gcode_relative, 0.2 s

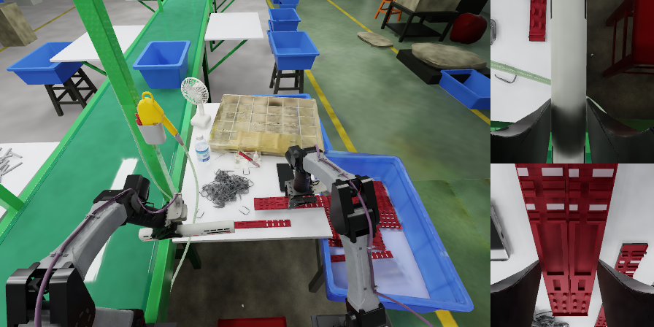R 425 -188 41, -1 -8 -100, -100 -1 1, 56. L 266 206 132, 10 -73 -68, -99 -5 -10, 32. Camera -94 0 816, 69 -1 -73, -3 -100 -1

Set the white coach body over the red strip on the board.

T1 G91 G1 X-1.2 Y0.0 Z-5.4 A0.0 B0.0 C0.0 S14.9
T2 G91 G1 X1.4 Y-16.0 Z-2.8 A0.4 B-0.2 C0.2 S0.0
